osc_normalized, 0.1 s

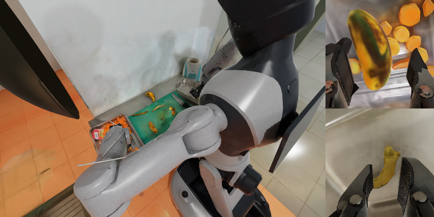R 321 -254 22, 1 9 -100, 99 -13 0, 27. L 319 428 32, 28 0 -96, -35 -93 -11, 52. Camera -110 461 859, 49 -39 -78, -62 -79 0

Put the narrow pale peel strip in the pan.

[0.001, 0.004, 0.009, 0.000, 0.000, 0.000, 0.55, 0.000, 0.000, 0.000, 0.001, 0.000, -0.003, 0.13]
